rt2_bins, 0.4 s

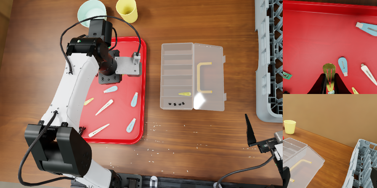R 237 -194 206, 94 34 -2, 34 -92 22, 94. L 366 240 115, 4 -1 -100, -99 -9 -4, 11. Camera 149 3 869, 19 19 -96, 5 -98 -18

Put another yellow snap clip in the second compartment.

0 128 128 128 128 128 128 0 112 95 128 127 127 123 233
